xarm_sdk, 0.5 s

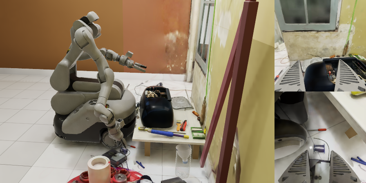R 282 -314 80, 20 37 -90, 88 -47 0, 71. L 408 246 515, 93 1 -37, 0 -100 -1, 119. Camera 549 -1830 1065, -9 93 -34, 99 10 0
right.set_servo_cartesian([281.9, -313.8, 79.6, 179.8, -25.2, 61.9])
right.set_gripper_position(502)
left.set_servo_cartesian([408.4, 246.5, 515.3, -178.4, -68.5, -1.4])
left.set_gripper_position(843)

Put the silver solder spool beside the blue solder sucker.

right.set_servo_cartesian([286.9, -303.7, 51.8, 179.9, -25.0, 62.1])
right.set_gripper_position(511)
